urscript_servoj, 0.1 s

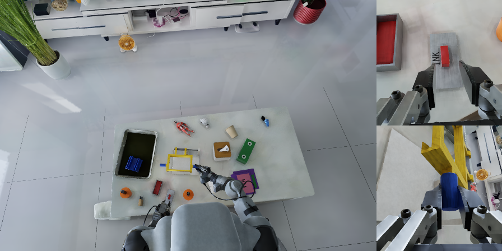R joints -82 66 14 103 -49 17 -24, 388 -34 135, 62 64 -46, 63 -6 77, 20. L joints 118 -68 -21 -115 -6 14 0, 190 166 59, 61 -22 -76, -33 -94 1, 27. Camera 69 29 1474, 42 -2 -91, -7 -100 -1
servoj([-1.4352, 1.1449, 0.2502, 1.8027, -0.8582, 0.2926, -0.4125]) # right
rq_move(205) # right
servoj([2.0580, -1.1917, -0.3638, -2.0143, -0.0966, 0.2408, -0.0012]) # left
rq_move(187) # left

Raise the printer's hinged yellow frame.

servoj([-1.3347, 1.1313, 0.2954, 1.8929, -0.6623, 0.1731, -0.6969]) # right
rq_move(213) # right
